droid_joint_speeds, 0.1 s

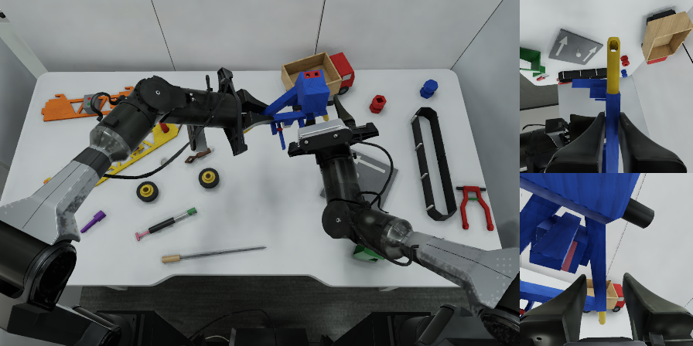R joints 48 92 -42 53 -56 -54, 383 -106 280, 99 10 -5, 11 -94 31, 39. L joints -22 98 -80 -55 47 -90, 370 3 273, 28 -77 -58, 96 21 20, 14. Camera 2 -3 847, 40 2 -92, 1 -100 -2

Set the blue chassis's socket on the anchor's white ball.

[-0.03, 0.04, -0.05, -0.01, 0.02, -0.01, 0.63, 0.00, 0.00, 0.00, 0.00, 0.00, 0.00, 1.00]
